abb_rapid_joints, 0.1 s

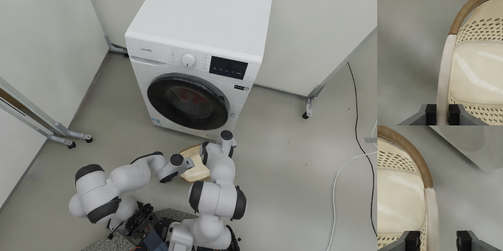R joints 6 8 -6 -138 0 145 7, 494 -252 167, -2 -2 -100, 61 -79 0, 36. L joints -5 -6 -40 -156 -7 152 -33, 296 -26 168, 2 0 -100, 63 -78 2, 11. Camera 12 -168 1444, 44 12 -89, 27 -96 0
T_ROB_R: MoveAbsJ [6.1,8.5,-6.1,-137.7,-0.2,145.2,7.5], vmax, fine, tool0;
T_ROB_R: g_MoveTo 36.0;
T_ROB_L: MoveAbsJ [-4.8,-6.2,-39.8,-155.8,-6.6,152.0,-32.7], vmax, fine, tool0;
T_ROB_L: g_MoveTo 10.8;

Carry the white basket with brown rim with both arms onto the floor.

T_ROB_R: MoveAbsJ [6.1,8.0,-5.7,-139.1,1.2,147.1,7.7], vmax, fine, tool0;
T_ROB_R: g_MoveTo 24.2;
T_ROB_L: g_MoveTo 5.0;
